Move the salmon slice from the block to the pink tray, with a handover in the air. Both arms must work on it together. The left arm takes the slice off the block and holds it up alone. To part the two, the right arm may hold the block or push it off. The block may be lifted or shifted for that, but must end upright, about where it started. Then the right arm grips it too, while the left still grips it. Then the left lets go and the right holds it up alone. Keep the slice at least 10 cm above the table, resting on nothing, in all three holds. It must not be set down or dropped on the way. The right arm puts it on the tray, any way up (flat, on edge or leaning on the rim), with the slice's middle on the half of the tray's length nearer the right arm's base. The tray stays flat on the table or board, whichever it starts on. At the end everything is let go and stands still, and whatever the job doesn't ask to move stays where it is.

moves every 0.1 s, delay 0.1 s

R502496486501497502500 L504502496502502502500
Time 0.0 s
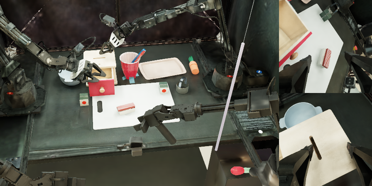C538 R454699581426565513526510596062 L461696522586547520551428452061

R503492471502494504500 L507506493505503504500
R504486460502492506500 L512505489507504504495
R505479456502492507500 L516503486507505504495
R506479460502493507500 L517501487507505504500
R506480460502492508500 L517502487507505504500
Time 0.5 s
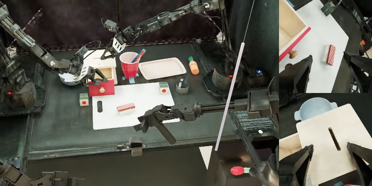C538 R456699568422563508517509598062 L463701519583552520553437443057

R508483460502492508500 L517502487507505504500
R509485461501492507500 L516502487507505504500
R511487460501492506495 L516501487507505504494
R513489461501492505495 L516501488508505503494
R513490461501492506500 L516500488508505503500
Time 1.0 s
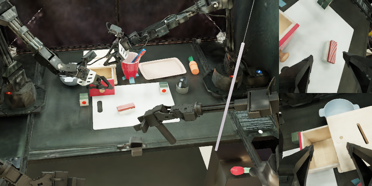C538 R460695551417556499504507600059 L468705514579557520553450432053

R515494462501492505500 L516501488508505504500
R518498463501491504500 L516501488507505504500
R518498463501491503500 L515502489506504503500
R520502465500492502500 L514501490507505503494
R522504466500492502500 L514500490507505504494
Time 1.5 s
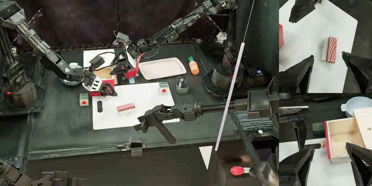C538 R468696534416553489490505599058 L473709510576562521551464422051

R523505468500492502500 L513500490507505504500
R526508470501492502500 L513500491507505504500
R528510474501493501500 L513500491506505504500
R528512476501493501500 L511501492506504504500
R530515481500493500500 L511500493506504504500
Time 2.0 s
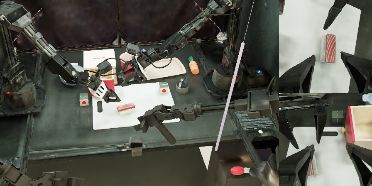C538 R479702521418553480478504598058 L477712507571566523547479414047

R532516485501494500500 L510500493506505504500
R532518487501494499500 L511499493506505504500
R528519487501494500500 L509499494505505504500
R524520489501495501500 L508498495504504503500
R519519491501496501500 L508496495503503502500
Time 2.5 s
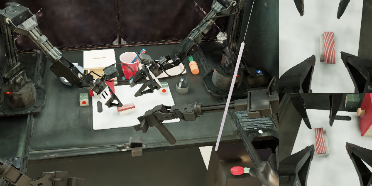C538 R492710515421555473469502595058 L479716505567570524541493409047

R516519493501497500500 L507496496502503501500
R513517495501497499500 L506494496501503500500
R509512497 L506493496
R503511498500499501500 L506493496500501499500
R501512497 L506493497501501500500
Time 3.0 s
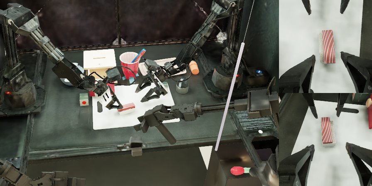C538 R497715513421554470465501594058 L479718505564572525537498407047

R501513497500499501500 L507492498
R501512497500498501500 L506492497500501499500
R501512498 L506493498500501499500
R501512498500499501500 L506493497500502499500
R501510499 L506493498
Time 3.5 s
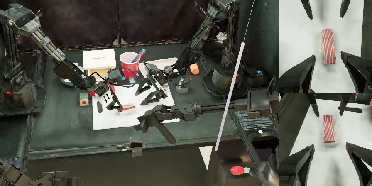C538 R497718511420552469463500593058 L480718504563574525535502406047

R501507499 L506492498
R501506501 L506491497
R502504500 L506491498
R502505500 L505492498
R502504500 L504493499
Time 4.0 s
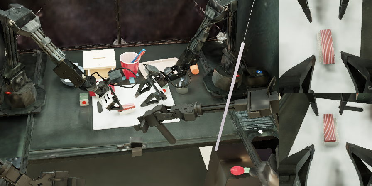C538 R497720511420551469463500593058 L480718504563574525534502406047

R502503500 L503493499
L502495499
L502495500
L501496501
L500498501
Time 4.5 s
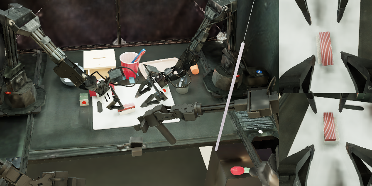C538 R497721511420551469463500593058 L481717504564573524534501406047

hold
hold
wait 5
R494505501 L500509501
R489508502 L500517503
R489505503 L499517503
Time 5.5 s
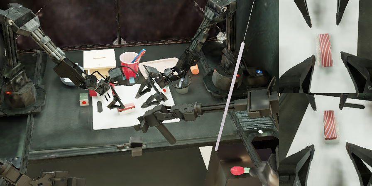C538 R497722511421552468463500593058 L481716504565572524534500406047

R486503501 L496518503502500503500
R484503500 L495517502502500503500
R484503500 L495517502
R485500501 L496514502
R487500502 L495512501
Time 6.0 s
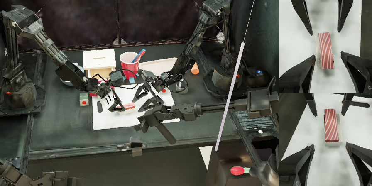C538 R494726510421553468462500592058 L482720504565572524534500406047

R487499502 L495510501
R487499501 L495509501
R487500502 L495509502
R487499502 L495509501
R490497502 L496506501
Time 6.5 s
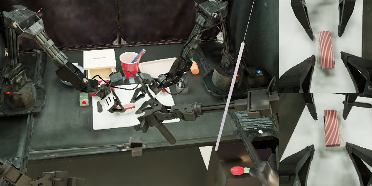C538 R491728508421553468462500592058 L482722504565572524534501406047

R492496504 L498503500
R493495503 L498503501
R492495504
R493495504
R494495504
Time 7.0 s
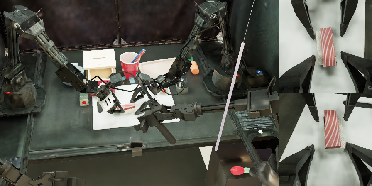C538 R490729508421553468462500593058 L481723504564573525534502406047

R494496504
R496497502
R499498501
hold
hold
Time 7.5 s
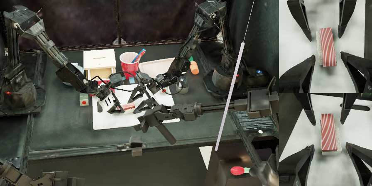C538 R489728509420552468463500593058 L481723504564573525534502406047

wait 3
R500499500500501500463 L500499500500500500464
R500499500500500500463 L500499499500500500464
R500499499501500500476 L500499500500500500478
R500499499501500500487 L500500500500500500488
R500499499500500501487 L500500499500500500488
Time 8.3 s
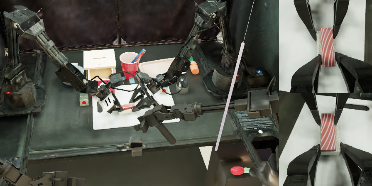C538 R489728509420552469464500593035 L481723505564573525534502406024

R500499499500500501487 L501499500499500500488
L501495499
L501490499
L501483499500500499490
R501501499 L501477499499501499490
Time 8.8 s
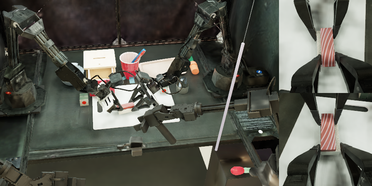C538 R488727510419551470465500594035 L481722505563574525534503406024

R502503499 L502465501499502499490
R503506499 L503456503499504500490
R503505499 L504464503
R503505500 L506467514498499497490
R502502500 L506467522498498497490
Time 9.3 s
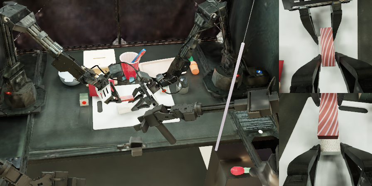C538 R488727509420551469464500593035 L480711505563575522528504404023

L507460528498497496490
L505471521498497496490
R499500500500500500521 L513478521498496497490
R500500500500500500521 L522481525499496497490
R499500501500500500515 L528480532499495498490
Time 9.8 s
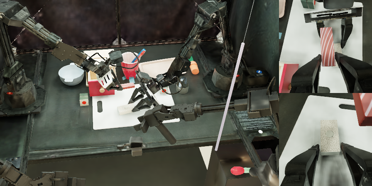C538 R489727509420551469464500593039 L481702513563574522530503405024

L522486526499496498490
R508493501501500499500 L523489525499496498490
R516485503502499498500 L529490526500497498490
R514483501 L525491521500497498490
R521483499504497497500 L515494513
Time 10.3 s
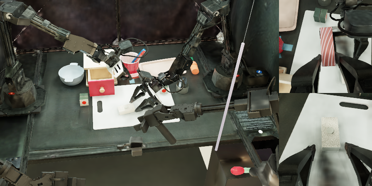C538 R492726510421554469463499593054 L491697525563573526536502407024

R530483498506496495500 L508495504
R535482496507495494500 L506496501
R538483496507494493500 L505495502
R539483499507494491500 L506494502
R533485500506495492500 L503497502
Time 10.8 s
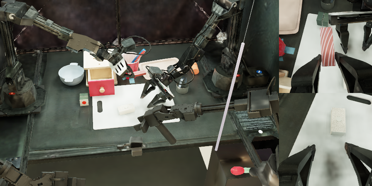C538 R505719509429563470456493589054 L493696527563573527537502407024

R522479509503498493500 L503497501
R514474518501500494500 L502499502
R509471523501502495500
R501470528499504496494
R495468528497504497494
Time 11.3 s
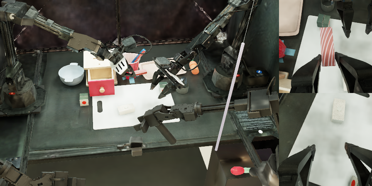C538 R515710514437572471451492587053 L494696528563573527538502407024

R491465527495506498500
R488465527494507499500
R487467525496505500500
R488471523497504501500
R490476519497504501500
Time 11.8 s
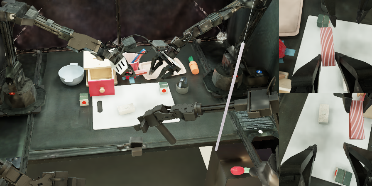C538 R512698525438573471455497589049 L494695528563573527537501407023

R492483513497503501500
R492485511498503501500
R492486510498502501500
R492486510498502501500
R492487510498502501500
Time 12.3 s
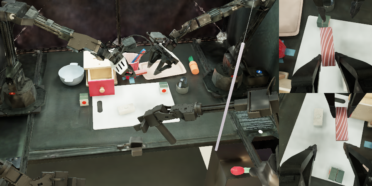C538 R511692529437572471457499590049 L494695528563573527537501407023

R492488509498502501500
R493488509
R493488509499502501500
R493487508499502502500
R494490506
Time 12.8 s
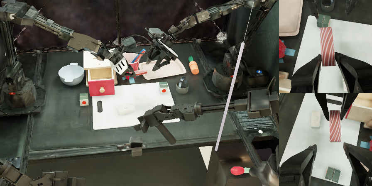C538 R509690532437572470458501591049 L494696528563573527537501407023

R495492504
R496494504
R496494504
R495495504
R495494503
R496496503
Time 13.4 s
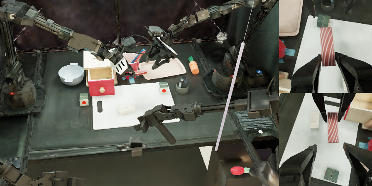C538 R509688532436571471459500591049 L494696528563573527537501407023

R498498502
hold
hold
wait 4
R498506501499502501500
R496511502498504502500
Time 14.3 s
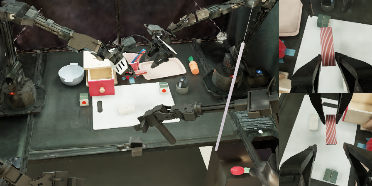C538 R508687533435570471460500591049 L494696528563573527537502407023

R494516501498504502500
R494518499498503501500
R494518497
R497514497
R498511496
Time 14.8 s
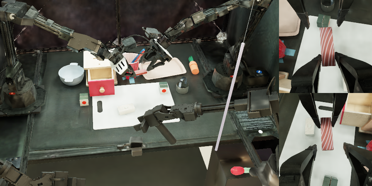C538 R503691534431567472464501593049 L494696528563573527537502407024

R499511495
R499511493
R499508493
R499508493
R498507493
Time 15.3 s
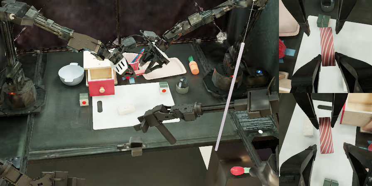C538 R502695534431567473465502594049 L494696528563573527537502407023

R499505494
R500502495
R501501495
R501500495
R501500496
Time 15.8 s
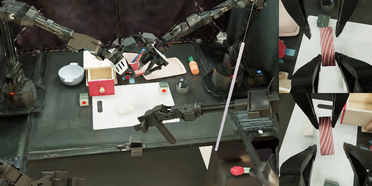C538 R501696533431568473465502594049 L494696528563573527537502407023

R502500495501499500462
R502500496500499500462
R502500497500499500475
R500499500499500500487
R500499500500500500487
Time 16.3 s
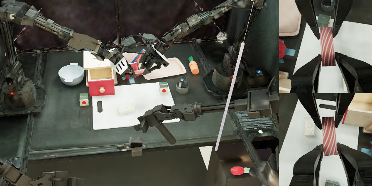C538 R501697532432568472463501593024 L494696528563573527538502407024

R500499501500500500487
hold
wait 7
L499500500500500500522
L500500499500500500522
L499500499500500500515
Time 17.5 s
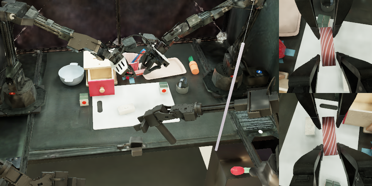C538 R501696532432568472463501593024 L494695528564572527537501407035

hold
hold
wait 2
L486498495
L473496491500500501500
L465490486
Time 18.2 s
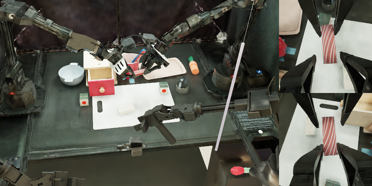C538 R501696532432568472463501593024 L491696528563573527538502407043

L464487484
R508504511501501499490 L476492490
R516508523502502498490 L489497495
R523513532503503497490 L496501499
R526516534503504496490 L498501500
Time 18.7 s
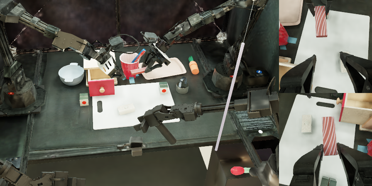C538 R504697537432568474464500593024 L482692523563573527537502407043

R526516533503504496490
R527517531503503496490 L498500500
R527517531503503495490
R527518531502504495490
R527518531502504495490
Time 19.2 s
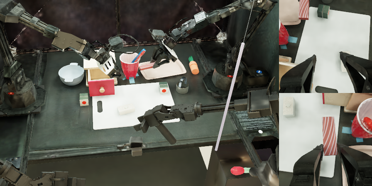C538 R513701552433572482470496595024 L481692523563573527537502407043

R526519531502504495490
R527519530501505495490
R527520529500505495490
R527520529499504495490
R527520528498504494490
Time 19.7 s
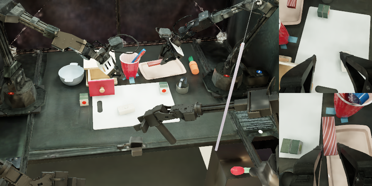C538 R523707567435575490476492597024 L481692523563573527537502407043

R526522528497504494490
R526524527496503494490
R526523526495502495490
R524523523494501497490
R520521519494499498490
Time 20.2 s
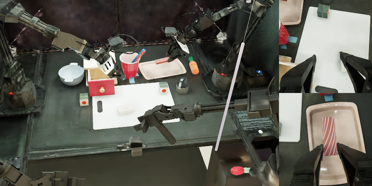C538 R533714582439579492481494598024 L481692523563573527537502407043

R516518515494499499490
R510512510495499500490
R507510507496497501490
R505511504496496502490
R505511504496496502490
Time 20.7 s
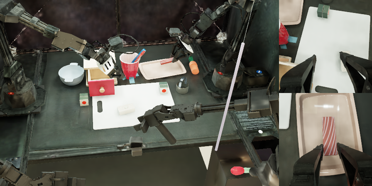C538 R539719589439578488478498598024 L481692523563573527537502407043

R504509502496496502490
R503507501496497502490
R503508499496496503490
R502509498496494504490
R501508498496494504490
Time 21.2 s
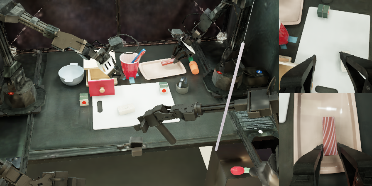C538 R540722592437576482473500596024 L481692523563573527537502407043

R501506496496496502490
R500503496497498501490
R500502496497499501490
R500502495
R500502495
